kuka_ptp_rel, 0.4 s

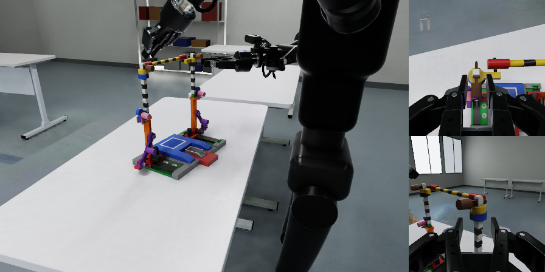R joints 28 -39 25 113 -129 -17 -26, 416 -71 292, 82 57 1, 57 -82 0, 44. L joints -133 45 42 -106 30 -13 28, 470 202 357, 70 -13 -71, -18 -98 0, 26. Camera 28 912 470, 34 -85 -40, -93 -37 0

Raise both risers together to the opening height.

R: PTP_REL {A1 -2.09, A2 -2.76, A3 -0.15, A4 2.38, A5 -0.93, A6 -1.50, A7 -0.20}
R: GRIP(45.5)
L: PTP_REL {A1 -5.32, A2 0.49, A3 3.88, A4 -1.97, A5 -1.99, A6 -0.50, A7 -1.14}
L: GRIP(26.6)
